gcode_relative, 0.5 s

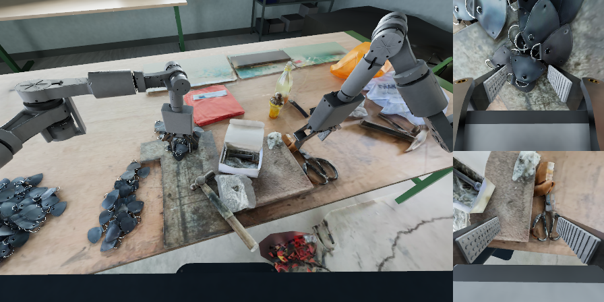R 482 -266 154, 16 7 -98, 38 -93 0, 81. L 565 174 33, 0 11 -99, -5 -99 -11, 64. Base. Head 0 50. Camera 61 0 621, 64 0 -77, -1 -100 0

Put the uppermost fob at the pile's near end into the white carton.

T2 G91 G1 X-0.4 Y-0.7 Z-0.2 A-0.2 B0.0 C-0.1 S57.9
